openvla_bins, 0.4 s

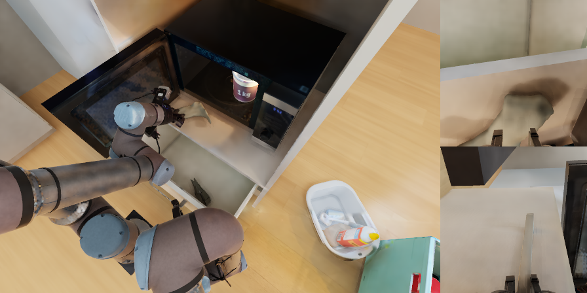R -179 231 821, -36 -74 56, -5 -59 -81, 16. L -173 -139 861, 29 -17 94, -75 -65 11, 26. Camera 1094, 0 -47 -88

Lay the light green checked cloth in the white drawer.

128 128 128 128 128 128 0 130 131 140 128 128 128 76
